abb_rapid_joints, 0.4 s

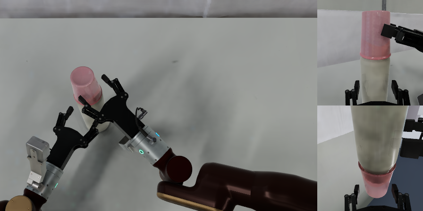R joints 60 6 -97 -70 -126 35 25, 503 214 224, 63 72 28, -75 66 0, 65. L joints 13 27 -5 -98 -28 -7 -26, 481 259 119, 91 -42 0, -42 -91 0, 66. Camera 86 64 1043, 42 1 -91, 2 -100 0
T_ROB_R: MoveAbsJ [59.6,5.8,-96.8,-69.6,-125.6,35.3,24.8], vmax, fine, tool0;
T_ROB_R: g_MoveTo 64.9;
T_ROB_L: MoveAbsJ [13.0,27.0,-4.9,-97.9,-28.0,-6.5,-25.8], vmax, fine, tool0;
T_ROB_L: g_MoveTo 65.6;

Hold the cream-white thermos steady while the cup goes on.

T_ROB_R: MoveAbsJ [59.4,12.0,-98.2,-78.8,-128.3,34.8,28.6], vmax, fine, tool0;
T_ROB_R: g_MoveTo 66.0;
T_ROB_L: MoveAbsJ [17.8,27.7,-7.6,-100.2,-29.3,-8.1,-27.1], vmax, fine, tool0;
T_ROB_L: g_MoveTo 66.0;
